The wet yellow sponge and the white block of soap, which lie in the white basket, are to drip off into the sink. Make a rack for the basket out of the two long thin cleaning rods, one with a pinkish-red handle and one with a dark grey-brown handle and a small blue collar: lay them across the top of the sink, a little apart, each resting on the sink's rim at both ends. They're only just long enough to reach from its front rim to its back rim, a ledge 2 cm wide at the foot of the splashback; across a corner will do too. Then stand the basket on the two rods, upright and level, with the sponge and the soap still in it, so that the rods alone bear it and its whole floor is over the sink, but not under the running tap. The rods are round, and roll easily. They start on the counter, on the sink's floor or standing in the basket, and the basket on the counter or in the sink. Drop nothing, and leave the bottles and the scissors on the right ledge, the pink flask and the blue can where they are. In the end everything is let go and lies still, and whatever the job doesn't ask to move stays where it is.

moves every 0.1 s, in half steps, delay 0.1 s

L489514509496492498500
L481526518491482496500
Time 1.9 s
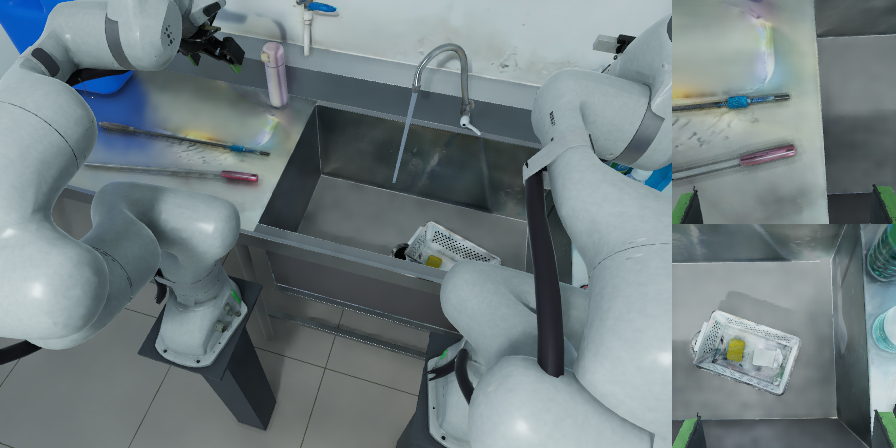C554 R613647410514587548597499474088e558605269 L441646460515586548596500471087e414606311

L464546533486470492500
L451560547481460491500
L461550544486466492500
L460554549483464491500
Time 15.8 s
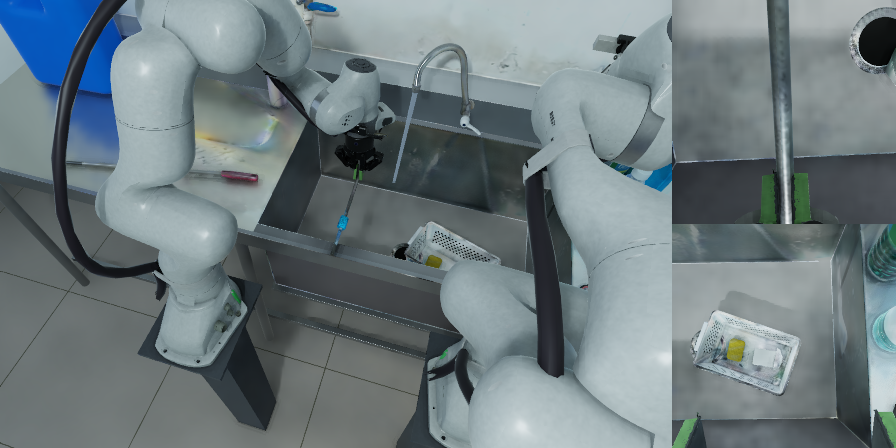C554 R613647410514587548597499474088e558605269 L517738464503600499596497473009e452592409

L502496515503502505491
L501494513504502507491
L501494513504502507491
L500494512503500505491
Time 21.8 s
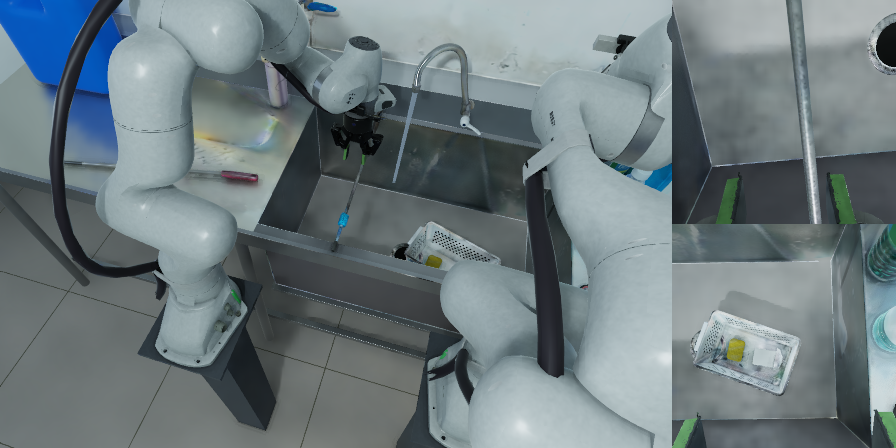C554 R613647410514587548597499474088e558605269 L511727473498600498593501462046e449590407

L418470483491516496500
L418478479491518496500
L407478481489522497500
L424478482492516498500
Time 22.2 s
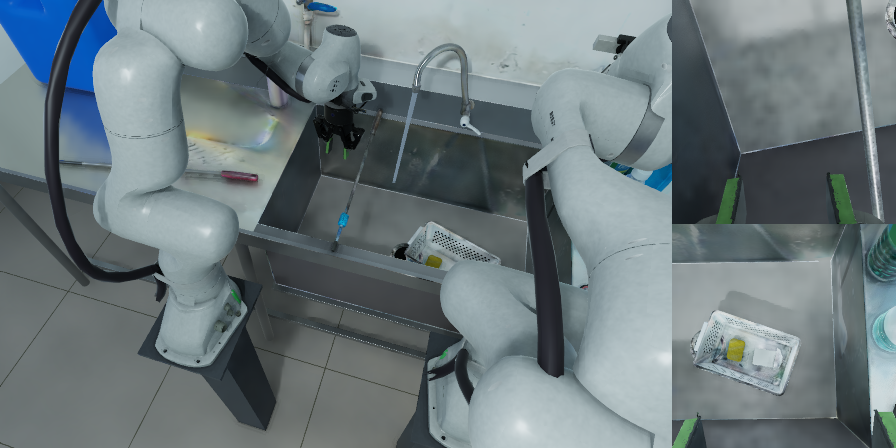C554 R613647410514587548597499474088e558605269 L500726474498600493588498453046e445587404

L421478484494518497500
L415478483492520495500
L404480483492522495500
L420482482495516496500
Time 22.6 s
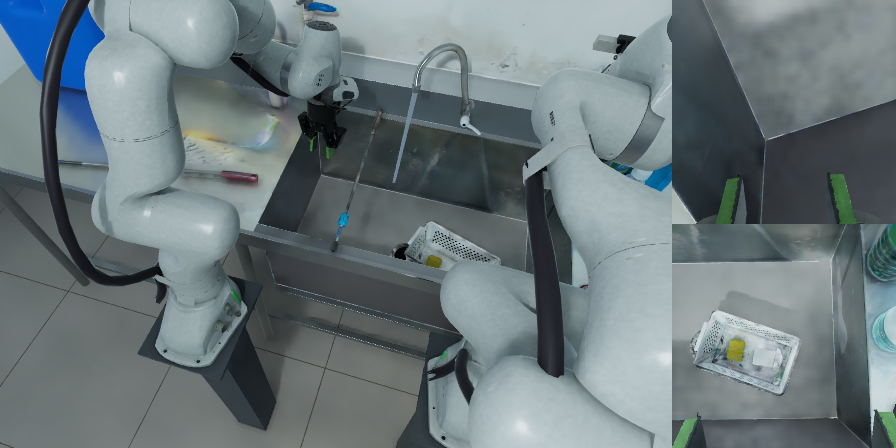C554 R613647410514587548597499474088e558605269 L488725474498599489582496443046e441586402

L416482484495516496500
L415482483495520496500
L404482483494522494500
L423482483497516495500
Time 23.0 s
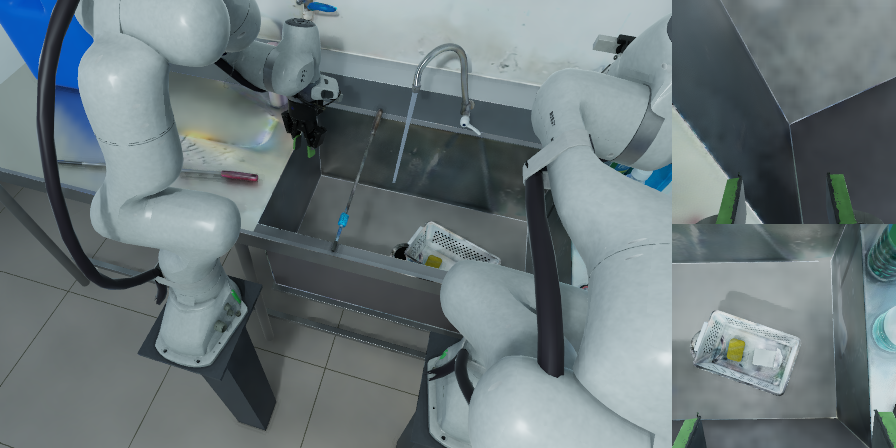C554 R613647410514587548597499474088e558605269 L476725475498599487574493434046e438585400

L420482482497516495500
L417484482499520494500
L407484481499524494500
L424484482499516494500
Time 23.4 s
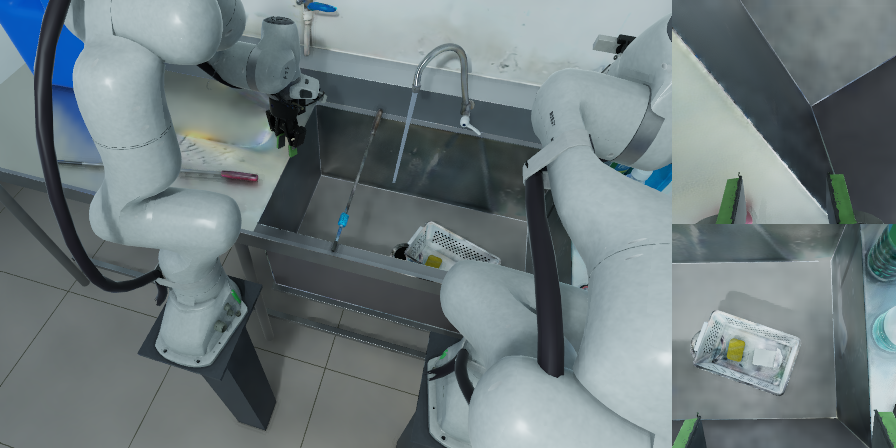C554 R613647410514587548597499474088e558605269 L465725475498599486566491425046e436584399

L422484481499516494500
L420484482500518496500
L410484481499522494500
L426484481500518496500
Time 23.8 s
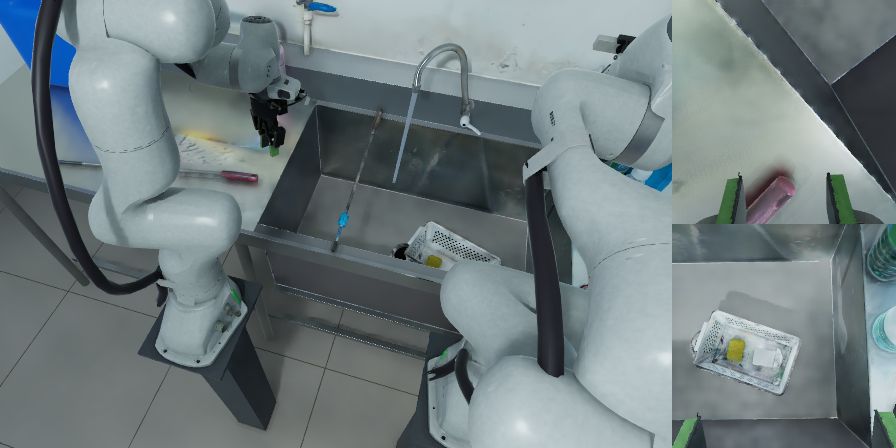C554 R613647410514587548597499474088e558605269 L453725476498599485557488419046e433583397

L422484481502518496500
L419484481502520496500
L407486481502524496500
L423486483503518498500
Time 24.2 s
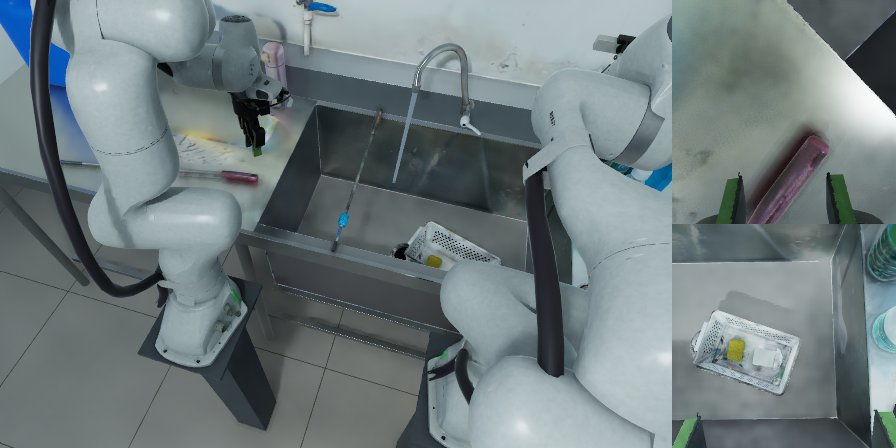C554 R613647410514587548597499474088e558605269 L442725476499599484547486413046e431583396

L418488483505520497500
L415488485506524499500
L404488487508528498500
L423488487509520499500
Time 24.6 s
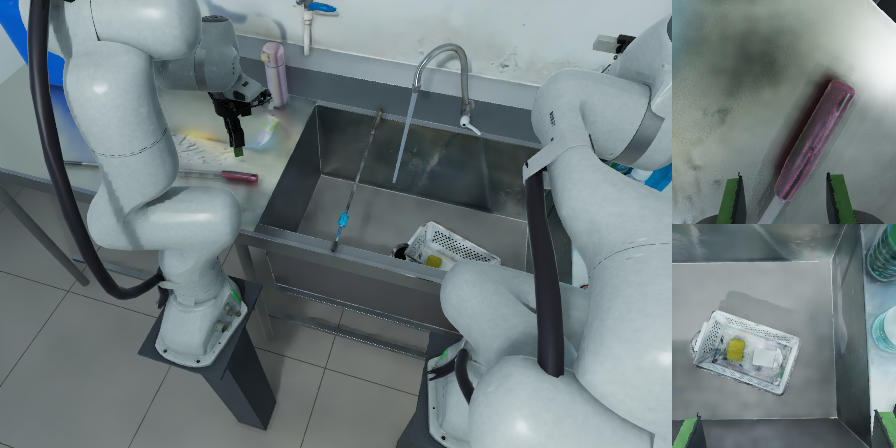C554 R613647410514587548597499474088e558605269 L430724475500599484536485408046e428582395

L420488487509520499500
L417490486511522498500
L409490487511526498500
L425490486509520499500
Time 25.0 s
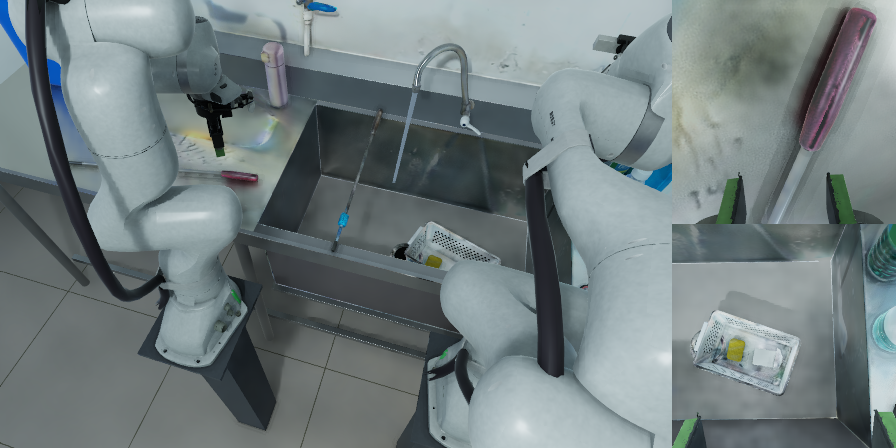C554 R613647410514587548597499474088e558605269 L418725475500599487525487404046e426582395

L422490486511520498500
L420490487511524498500
L409490487512526497500
L426490485511520498500
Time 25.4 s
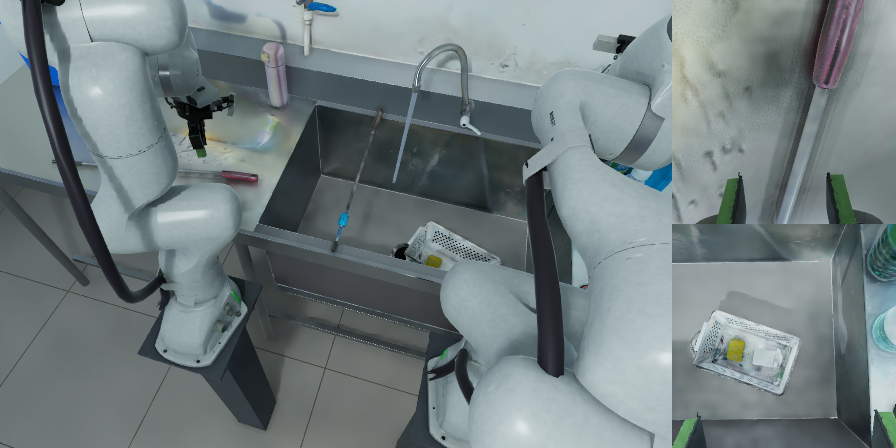C554 R613647410514587548597499474088e558605269 L406725475500599489513489401046e424582394

L425490484512520500500
L431492485512520500500
L432492487513520499500
L436494487511518498500
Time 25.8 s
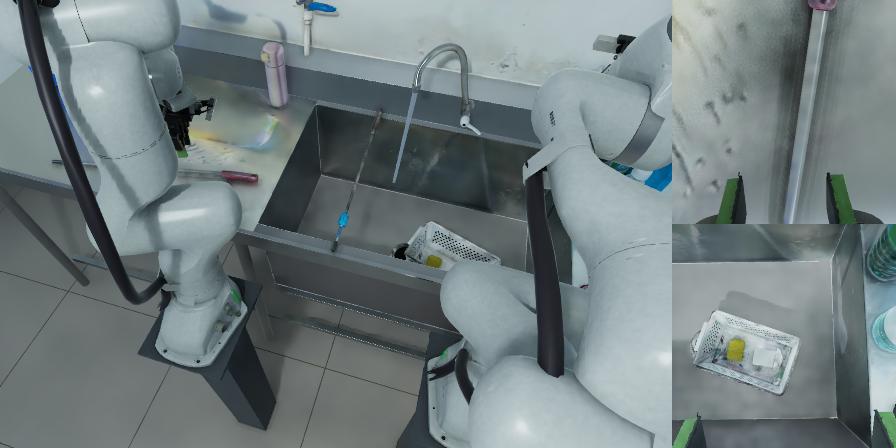C554 R613647410514587548597499474088e558605269 L395724475500600493502493400046e421582394

L455494487509512499500
L466496490508510498500
L474496492508508498500
L475498494508508498500
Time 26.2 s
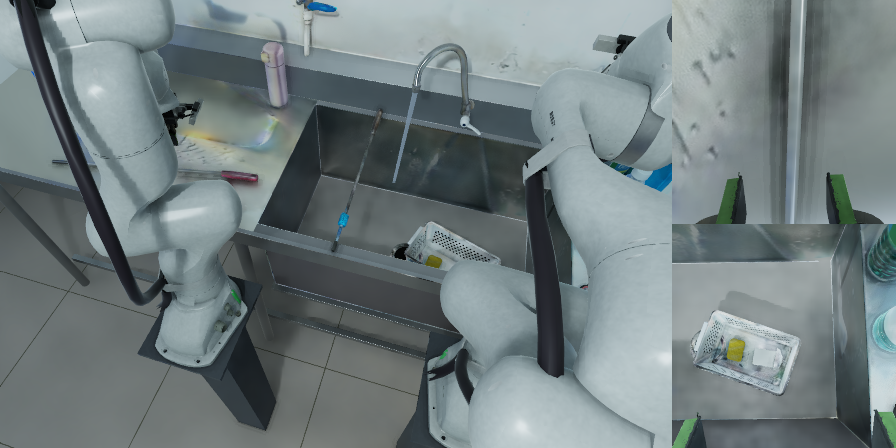C554 R613647410514587548597499474088e558605269 L388724474500600495494495400046e420582393

L475498494508504498500
L478498494508504498500
L481500495507502496500
L482500497507502496500
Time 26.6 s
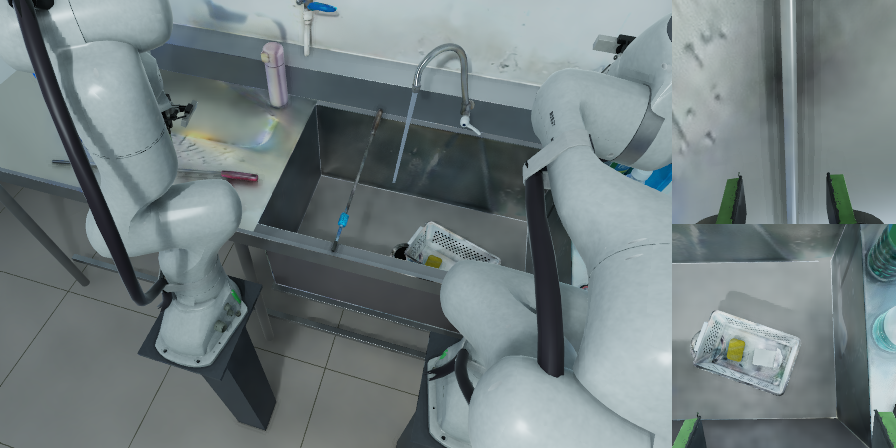C554 R613647410514587548597499474088e558605269 L384724474500600496490496401046e419582393

L482500497507502496500
L487502498507500496500
L492502498506500499500
L496502500506498499500
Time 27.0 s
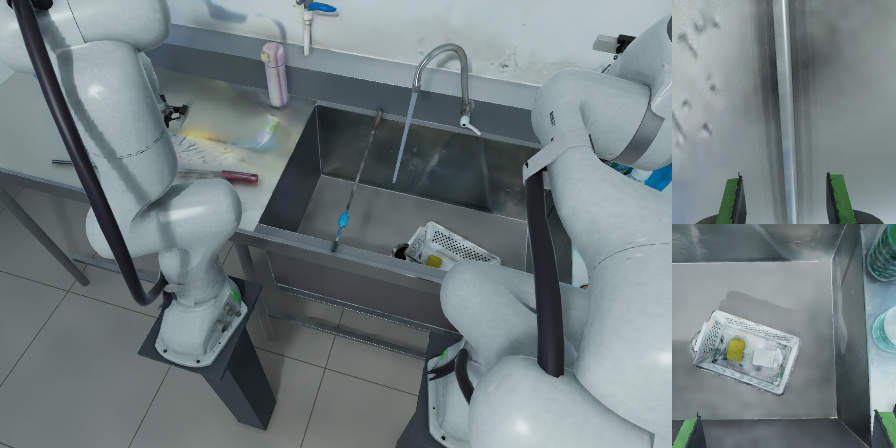C554 R613647410514587548597499474088e558605269 L382724473500600497488498401046e419582393

L497502499505498497500
hold
hold
L498502497
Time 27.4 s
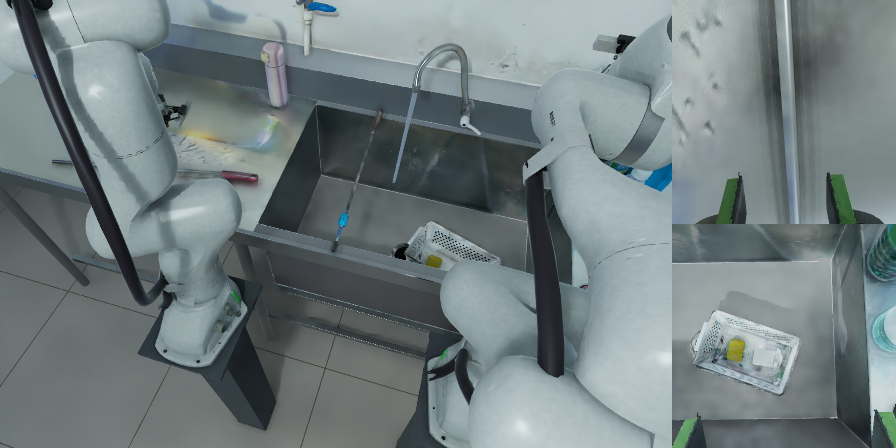C554 R613647410514587548597499474088e558605269 L382723473501600499488499401046e419582393

L501502497
L503502498
L506500499
L505498501
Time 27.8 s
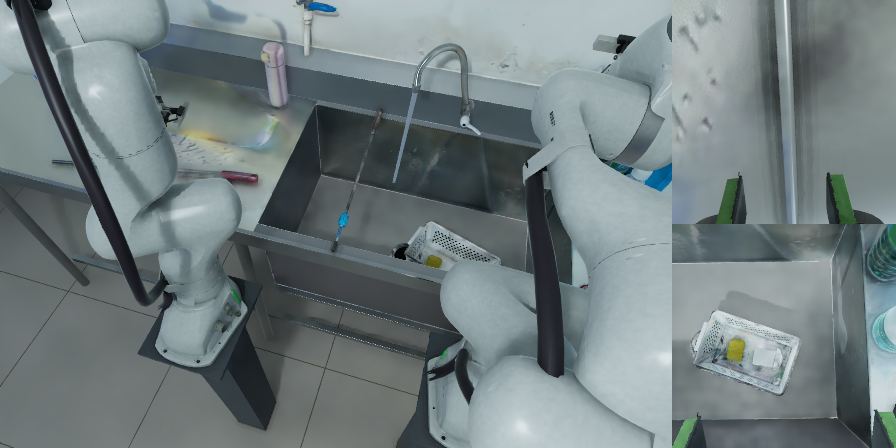C554 R613647410514587548597499474088e558605269 L382724473502600500489500401046e418582393

L503498501
hold
hold
hold
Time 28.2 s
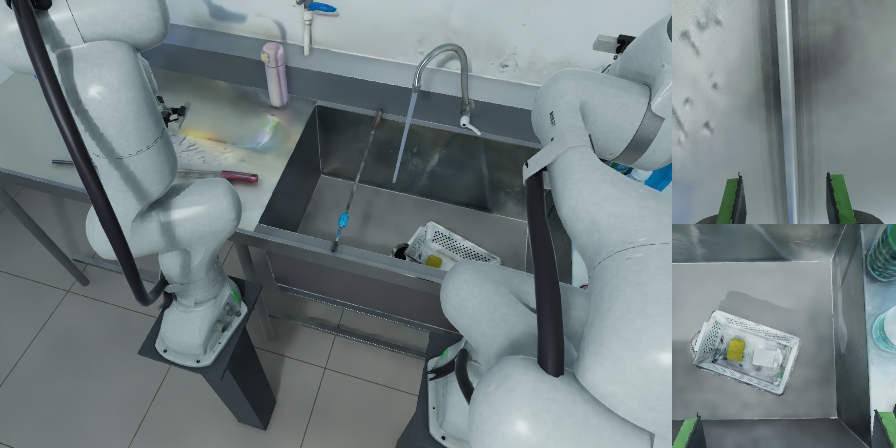C554 R613647410514587548597499474088e558605269 L382724473502600500488500401046e418582393

L499520498501498502500
L500544496
L500566496
L500584496
L499584498
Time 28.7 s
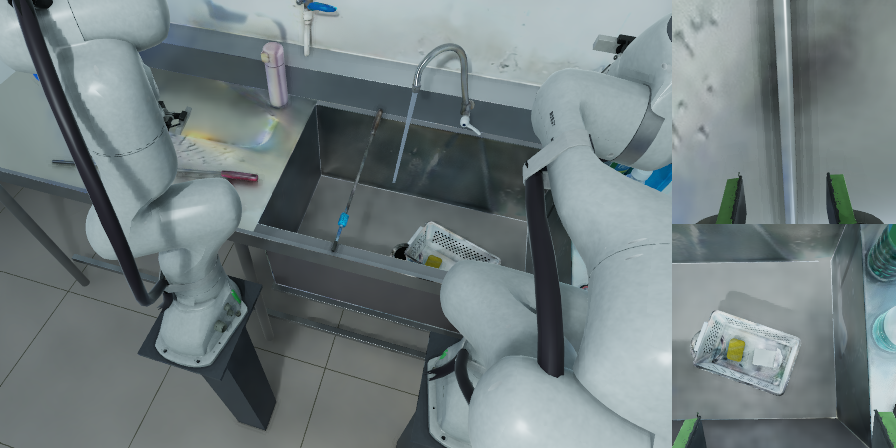C554 R613647410514587548597499474088e558605269 L382730472501600501489501401046e417583396

L497578502
L498564504
L497550506
L496532509
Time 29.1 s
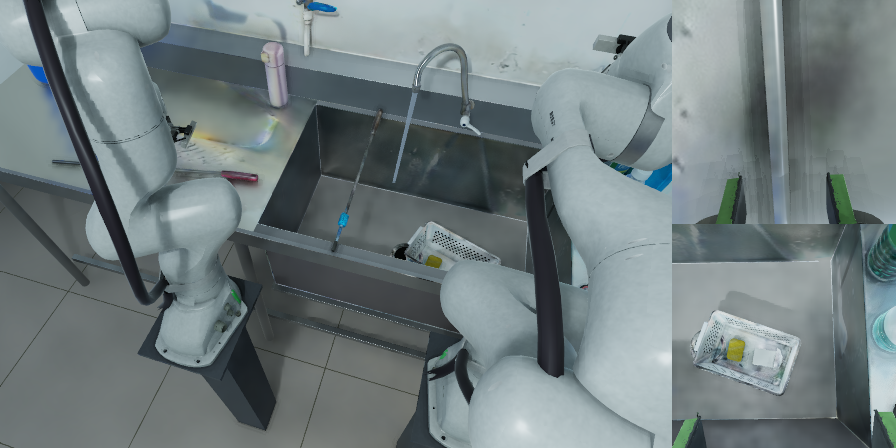C554 R613647410514587548597499474088e558605269 L383739471501600501490501401046e415586403

L494518510
L494510510
L494506513
L494506513
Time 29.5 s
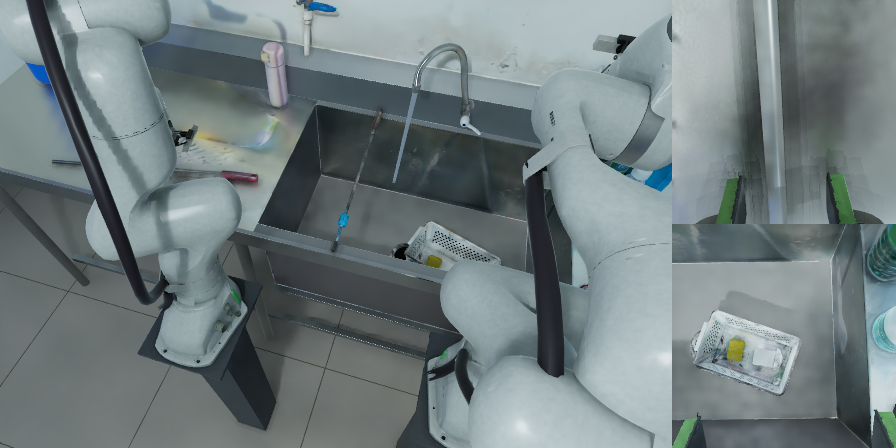C554 R613647410514587548597499474088e558605269 L382741471501600501490501401046e415588405

L495506512
L494508510498500501460
L497508506498500501460
L499506503498500501460
L500504500498500501471
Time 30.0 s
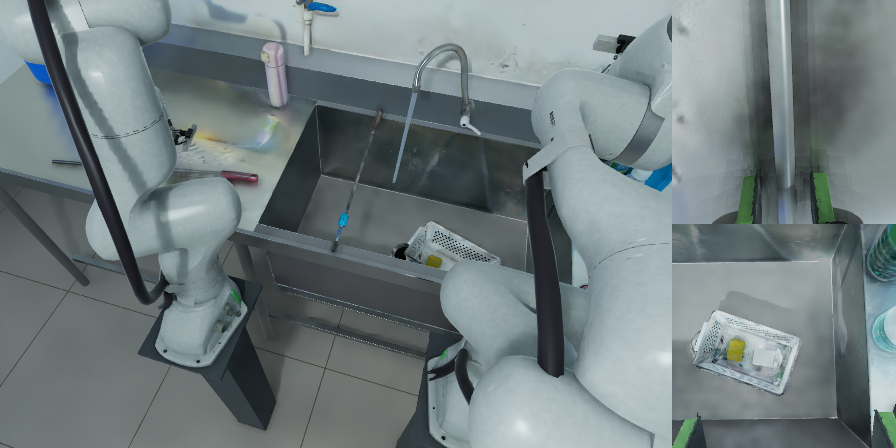C554 R613647410514587548597499474088e558605269 L382742472501600500489501401013e414588406

L502500499500500500487
L502500499500500500490
L502500499500500500490
L502500499500500500490
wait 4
L503484498
L503468498
L513446499497496499490
L523424500496492500490
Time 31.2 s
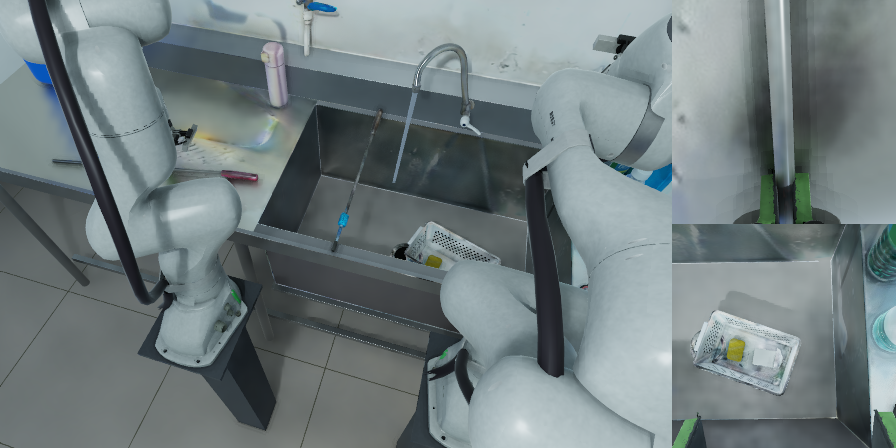C554 R613647410514587548597499474088e558605269 L382742473501600500489500401010e415588406

L548414502494482501490
L568410501493472504490
L571422498491472505490
L579436495491468505490
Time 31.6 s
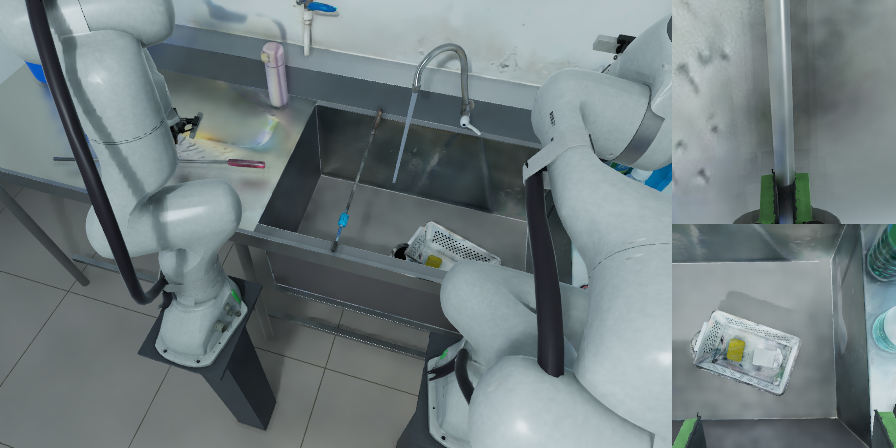C554 R613647410514587548597499474088e558605269 L390733475501600497499497400010e418585401

L582450493492466507490
L583458491492464507490
L587462490492464507490
L590464491492462507490
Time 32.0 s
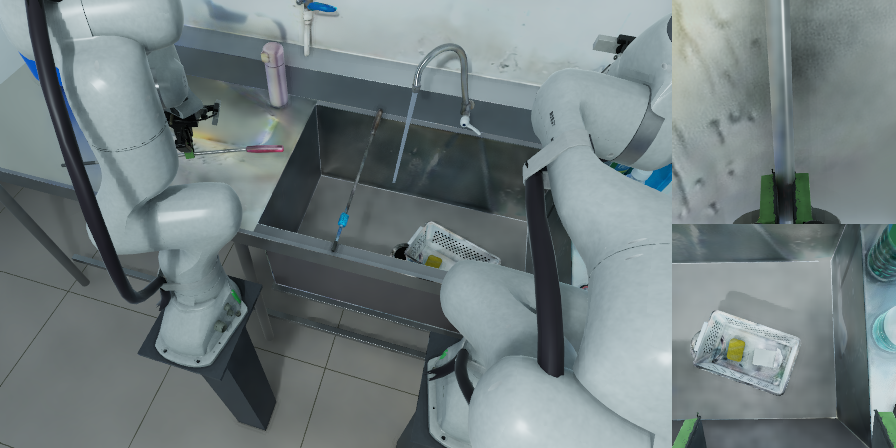C554 R613647410514587548597499474088e558605269 L403730476501600493515493401010e422584398

L584464492493462509490
L585464494495462508490
L583464495496462509490
L581464496496462509490
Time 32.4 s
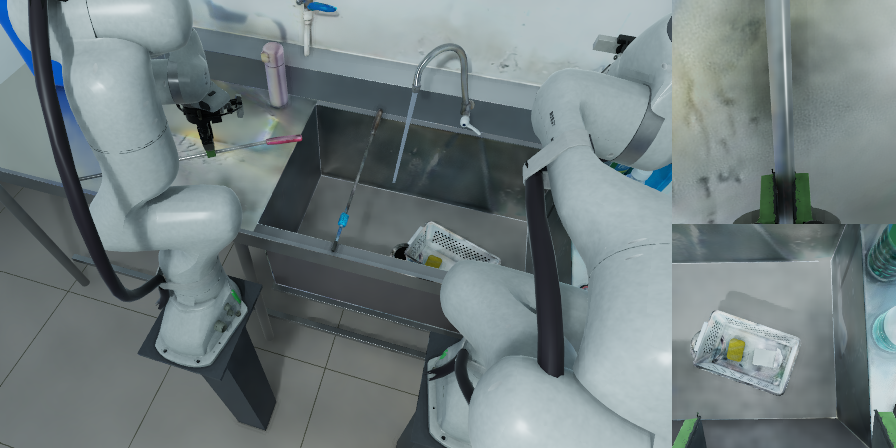C554 R613647410514587548597499474088e558605269 L418729476501599490533490406010e426583397

L584464497496460509490
L585464498498460508490
L583466500498460508490
L586466500500460507490
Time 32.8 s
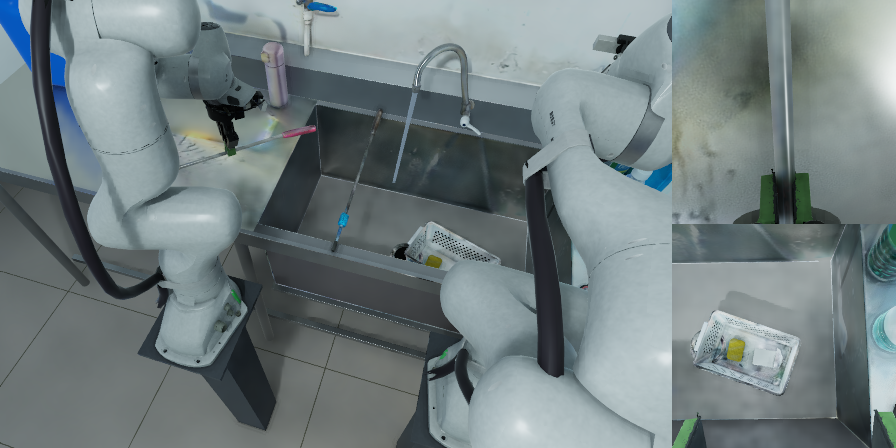C554 R613647410514587548597499474088e558605269 L432727477500599488550490414010e429583397

L588468499500460507490
L588470499500460504490
L591472500500458504490
L592472502500458504490
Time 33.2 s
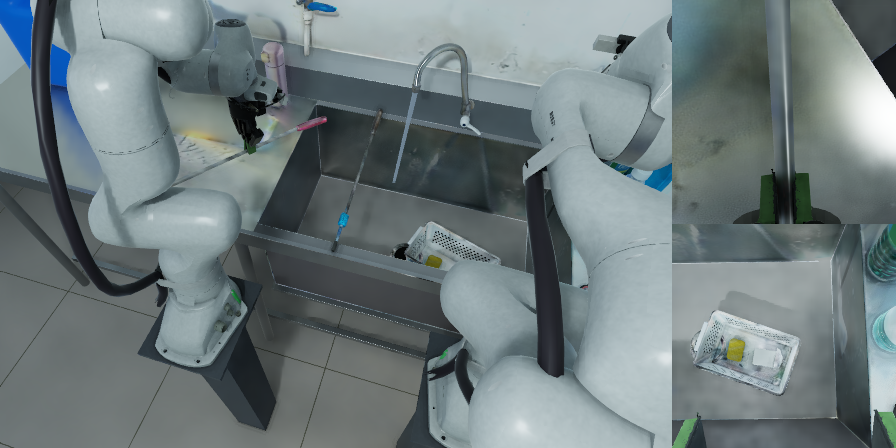C554 R613647410514587548597499474088e558605269 L446726477499599489565492425010e432583397

L589474501501458506490
L590478503503458505490
L593484503503458505490
L588488504503460505490
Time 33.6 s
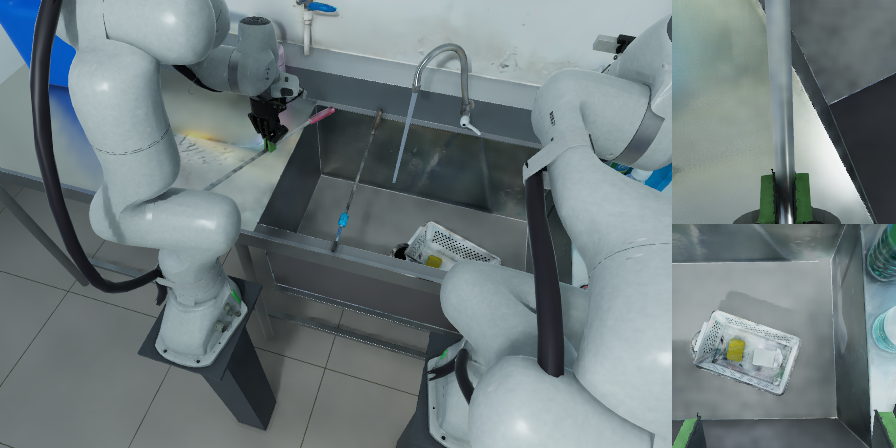C554 R613647410514587548597499474088e558605269 L460724477499600490578495438010e435583397

L592494506505458504490
L593500508506458503490
L588504508508460502490
L581516515510462501490
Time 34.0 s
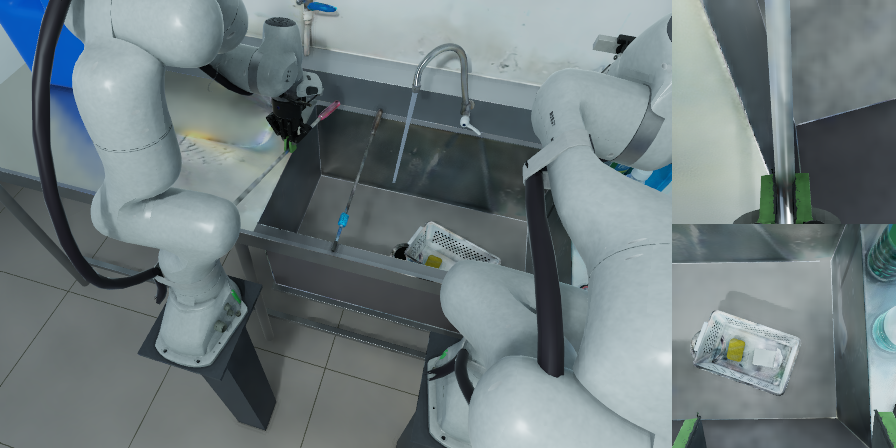C554 R613647410514587548597499474088e558605269 L474724477499600492589497454010e438584398

L571524518510466501490
L557528522511472503490
L546526524511476503490
L529516522509484504490
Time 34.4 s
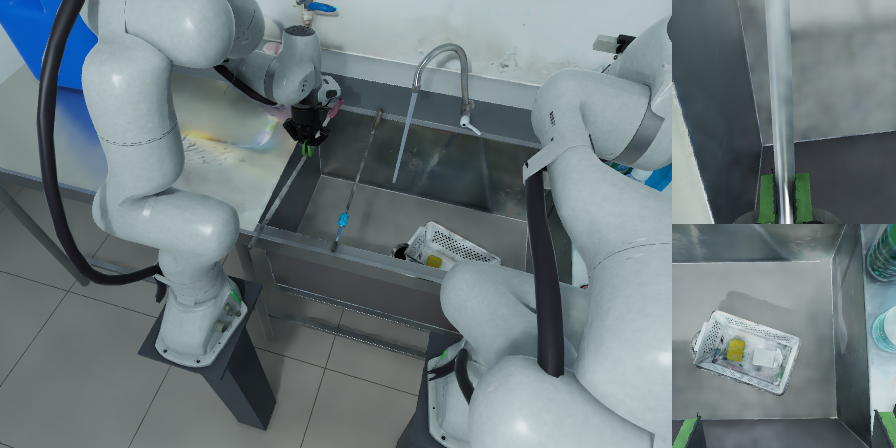C554 R613647410514587548597499474088e558605269 L484729477500600496594498467010e441586402

L518512527506490503490
L508508530506494503490
L503508533506494503490
L502510531506494503490
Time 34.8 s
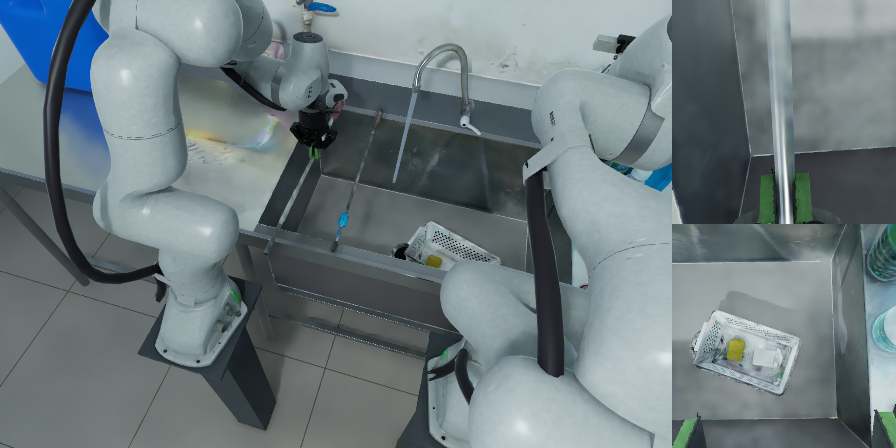C554 R613647410514587548597499474088e558605269 L487732479501600497595498470010e443588405

L501510530505494504490
L501510530505496504490
L499508531505496504490
L500506528506496503490
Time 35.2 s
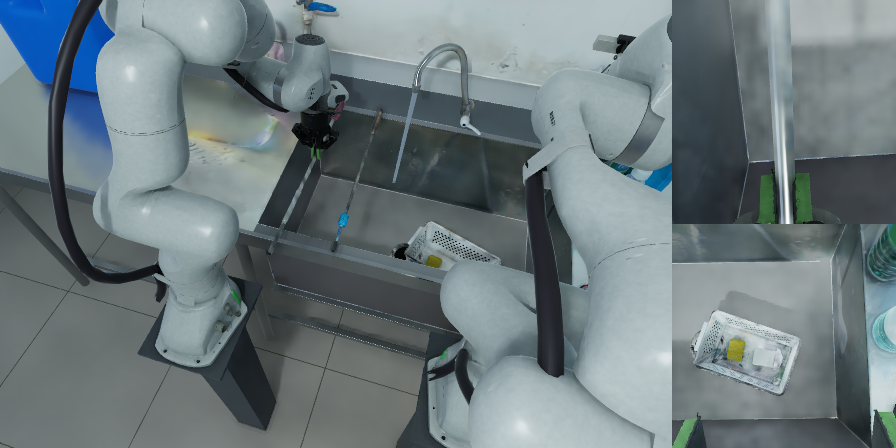C554 R613647410514587548597499474088e558605269 L488734480501600496596498471010e444589408

L498500524506496503490
L496496521506496503490
L494492517505496504490
L494490517505496504490
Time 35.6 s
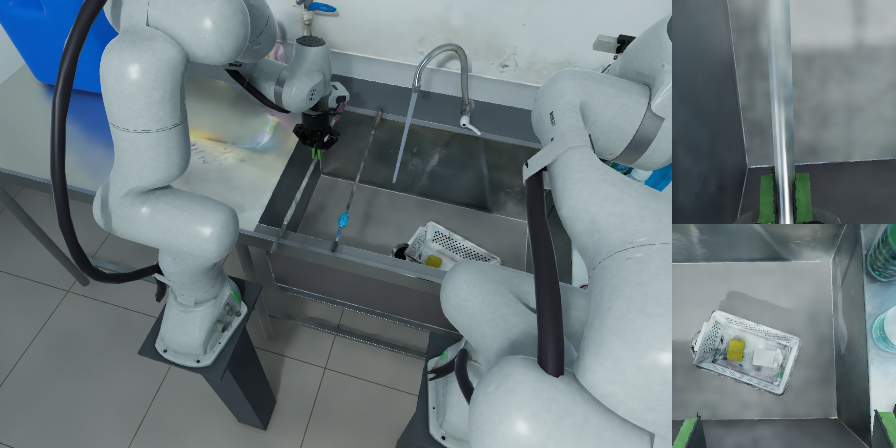C554 R613647410514587548597499474088e558605269 L488735481501600497596498471010e444590410

L496490516505496504490
L495492512505498504490
L497494506
hold
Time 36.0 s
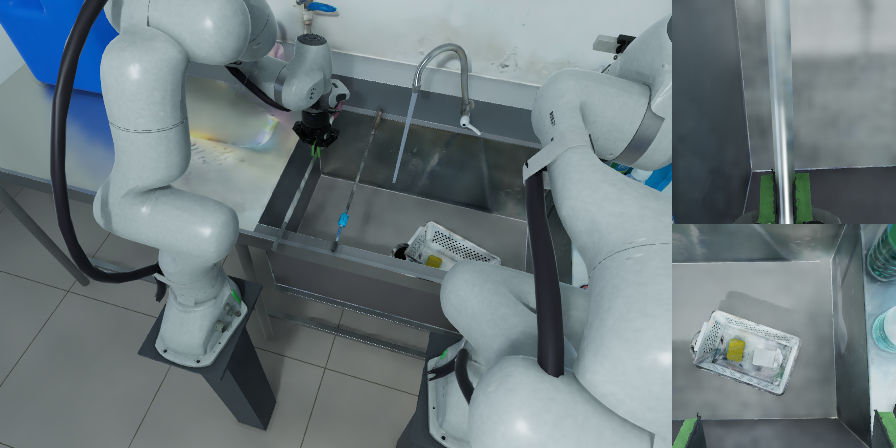C554 R613647410514587548597499474088e558605269 L488734484499600499596500472010e444590410

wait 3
L499504498
L500510500
L500514500
L500520500
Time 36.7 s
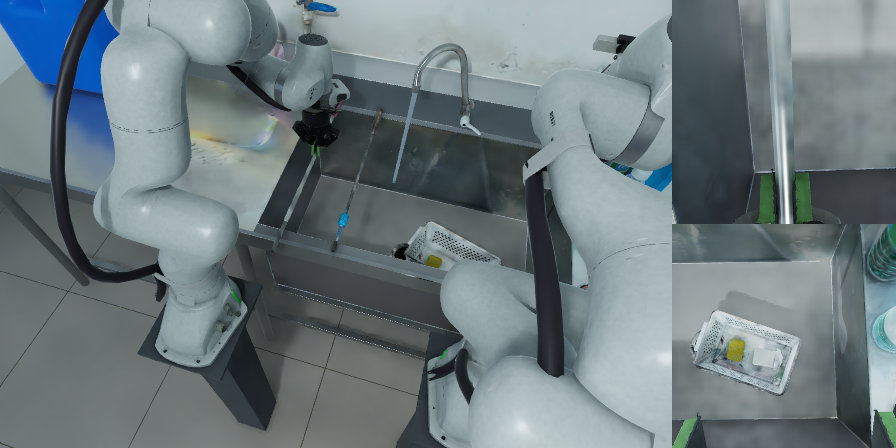C554 R613647410514587548597499474088e558605269 L488735484499600499596501472010e445591410

L501524502
L502526503
L504526502
L504528502
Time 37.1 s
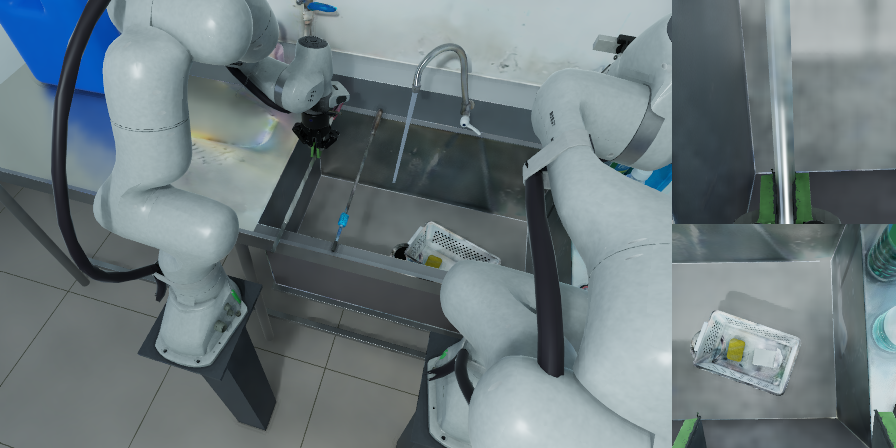C554 R613647410514587548597499474088e558605269 L487737484499600499596501472010e445591411

L504526502
L505524504
L505524504
L505522504
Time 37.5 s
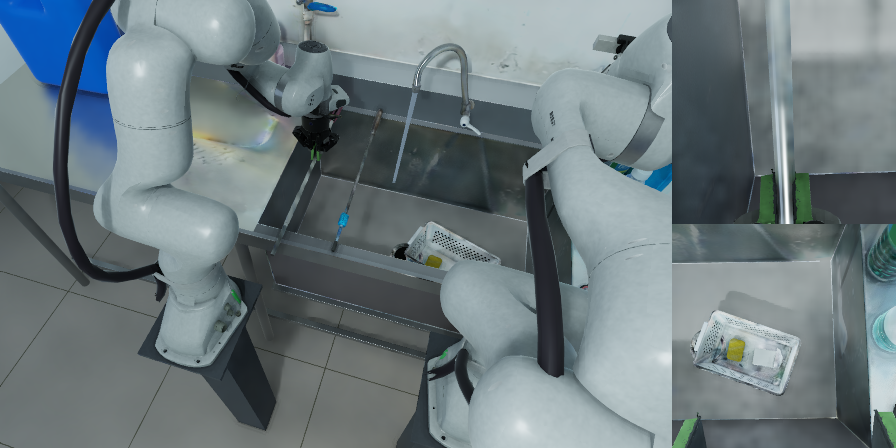C554 R613647410514587548597499474088e558605269 L487739483499600499596501472010e446592412

L505522504
L505522504
L503522505
L503522505
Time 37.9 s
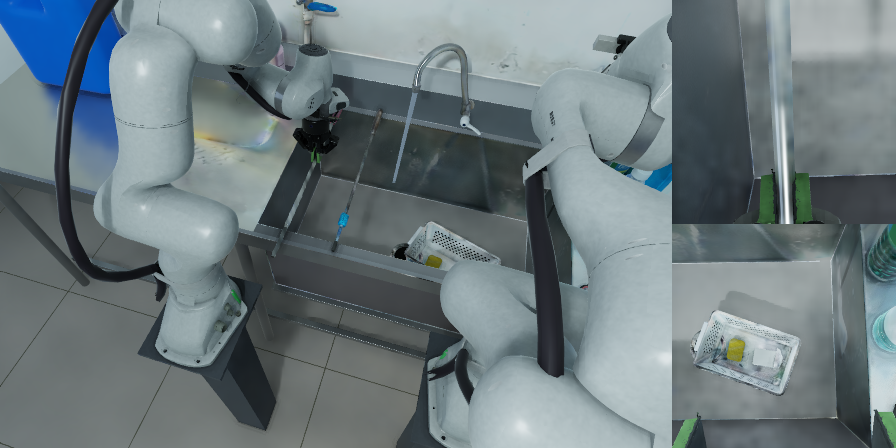C554 R613647410514587548597499474088e558605269 L487741484499600499596501472010e446593413

L502524503
L504528502
L500500500
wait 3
L501500506
L503500510
L504500514
L504502514
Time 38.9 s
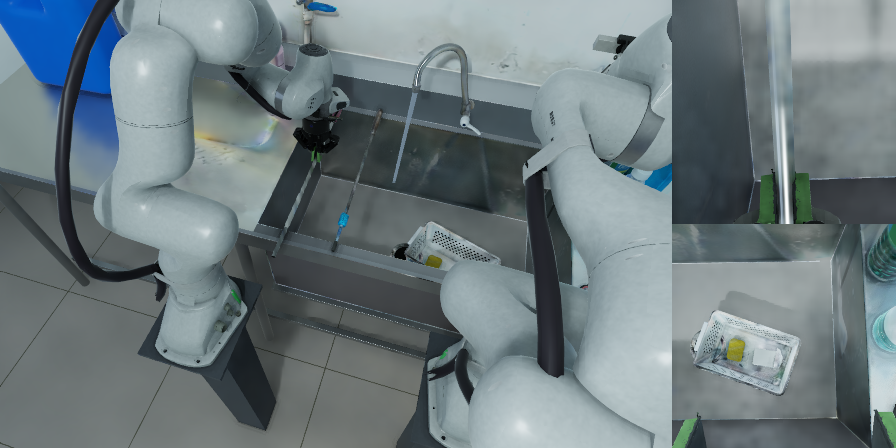C554 R613647410514587548597499474088e558605269 L488741485499600500596501472010e446593414

L503504510
L500508504
L502508503
L502508503
L501506502
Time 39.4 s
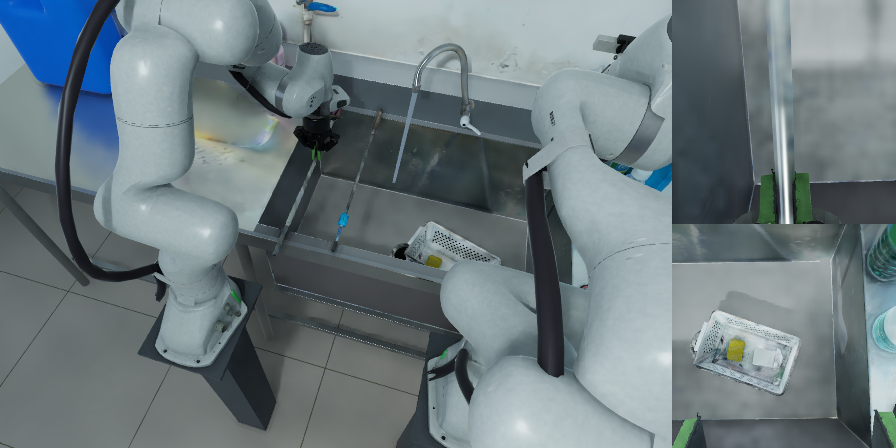C554 R613647410514587548597499474088e558605269 L488741485499600500596501472010e446594414

L501504502
hold
hold
hold
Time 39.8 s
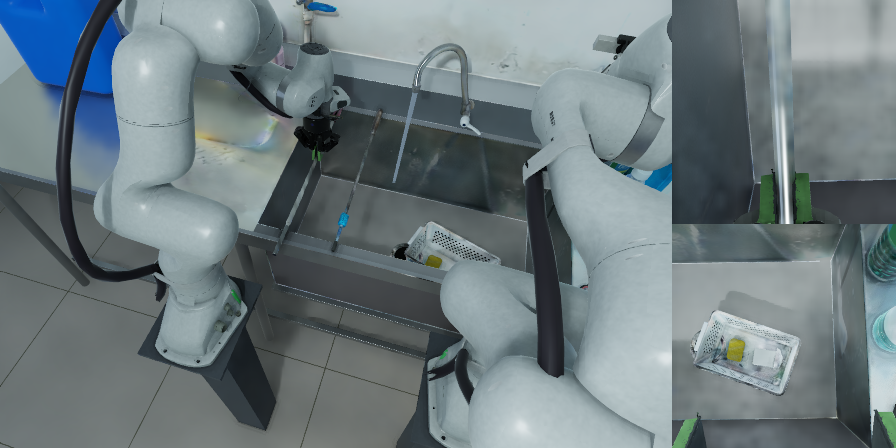C554 R613647410514587548597499474088e558605269 L488741486499600499596501472010e446594415

L501500502500500500540
L501500502500500500540
L501500502500500500540
L499502498500500500533
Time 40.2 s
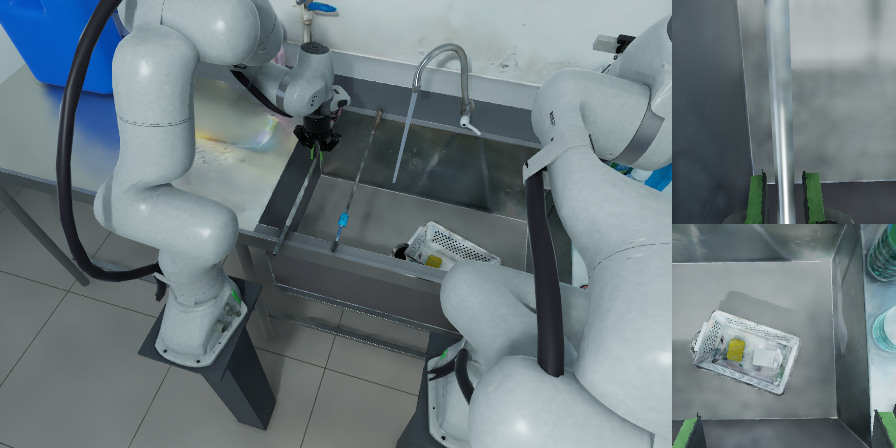C554 R613647410514587548597499474088e558605269 L488741487499600500596501472033e447594415

L496504493498500501520
L495504491498500501507
L496502493
L497500495
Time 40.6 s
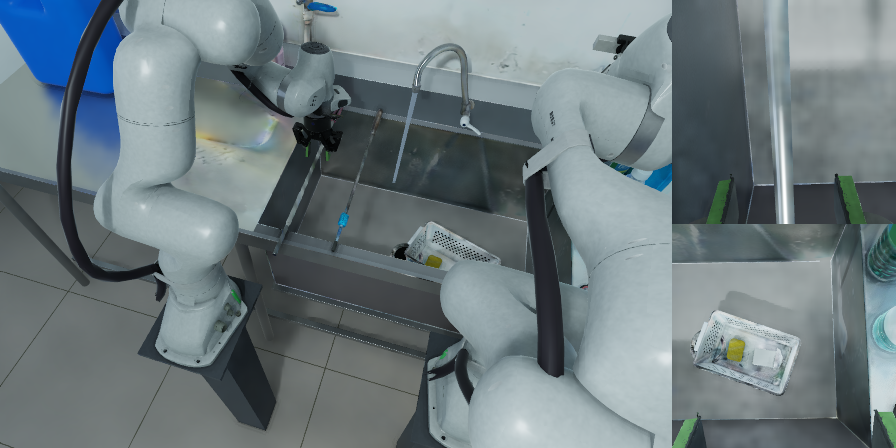C554 R613647410514587548597499474088e558605270 L488741486499600499596501472054e447594415

L497498495
L498498497
L498498497
L498498497
L498498497
R500522512493494500500 L498476497
R500544523487486501500 L498454497
R500570535479478501500 L494428497
R501588548473472502500 L492406498
R503586552473472502500 L491404496
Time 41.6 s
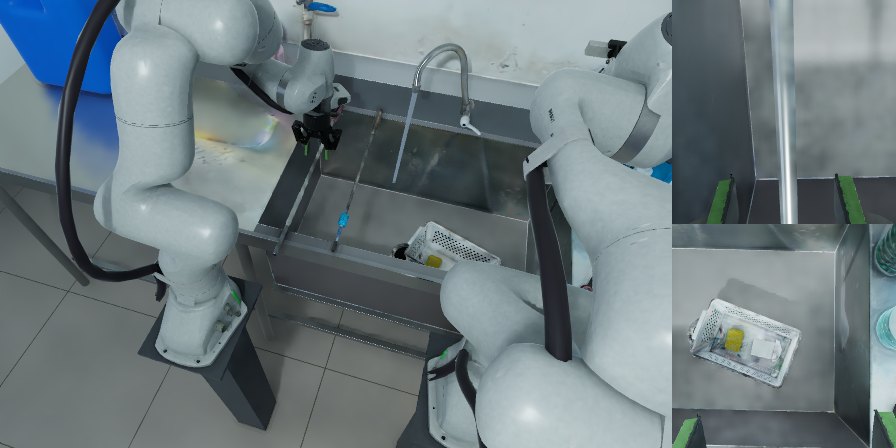C554 R613654412511590543598497481088e561600274 L487736486498600499596502473054e445592412

R507586554473472502500 L475402494502502496500
R509582555475472501500 L463406489
R511582554475472501500 L449408484504502495500
R511560542481478500500 L458430481
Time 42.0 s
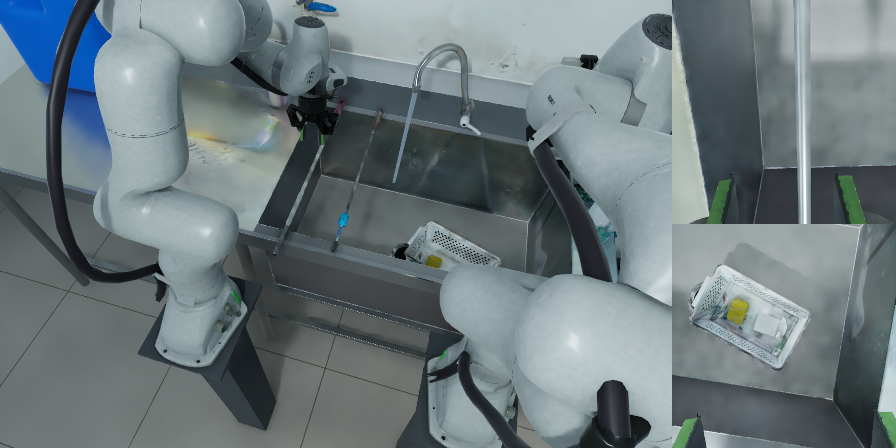C554 R612667419504594532600498494088e568591286 L483724488499600500596501472054e442587404

R511562542481478500500 L452434477
R509566543481476500500 L445436474505500497500
R509578546479474501500 L436430478504500495500
R507564540484480500500 L447442480
